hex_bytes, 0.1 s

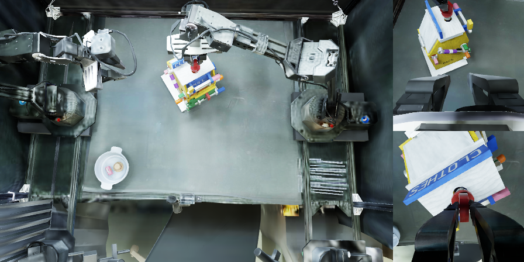R 2 801 368, 1 100 0, 100 -1 1, 10. L -202 738 311, 65 76 6, 11 -1 -99, 22. Camera 1064, 1 98 19, 100 -1 0

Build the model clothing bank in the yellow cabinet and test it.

7FD8028048027F2800FFF800800800800800800A64
